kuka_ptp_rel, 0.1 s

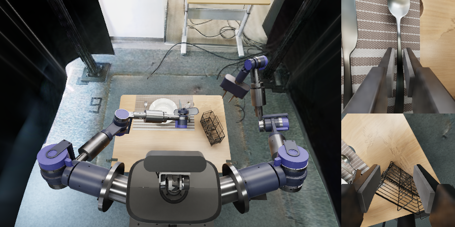R joints 146 -63 -96 -75 40 130 57, 541 -351 228, -6 13 -99, -57 -82 -7, 39. L joints 24 101 9 -51 -43 57 -99, 542 -122 33, 45 -20 -87, -1 -97 22, 10. Camera -130 15 1315, 46 0 -89, 1 -100 1

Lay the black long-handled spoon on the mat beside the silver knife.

R: PTP_REL {A1 -0.25, A2 0.18, A3 0.02, A4 -0.41, A5 0.15, A6 -0.19, A7 -0.11}
R: GRIP(39.7)
L: PTP_REL {A1 0.09, A2 -0.01, A3 0.06, A4 -0.01, A5 0.07, A6 -0.04, A7 -0.07}
L: GRIP(5.5)
